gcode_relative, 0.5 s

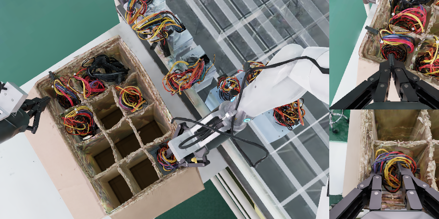R 304 -111 254, -8 64 -76, 99 10 -2, 21. L 571 113 293, 30 -60 -74, -89 -45 0, 0. Camera 233 -63 1305, 19 -9 -98, -42 -91 0

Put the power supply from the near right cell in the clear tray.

T1 G91 G1 X-0.3 Y3.2 Z11.9 A0.2 B-0.1 C0.0 S0.0
T2 G91 G1 X0.0 Y-0.6 Z0.0 A0.0 B0.0 C0.0 S0.1
